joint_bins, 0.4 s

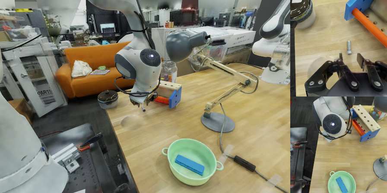R joints 6 21 13 -139 89 159 38, 457 195 67, 16 51 -85, 96 -29 1, 43. Camera 165 -338 455, 44 75 -49, 85 -53 -5

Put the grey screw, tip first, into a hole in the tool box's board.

128 129 128 129 125 128 130 126
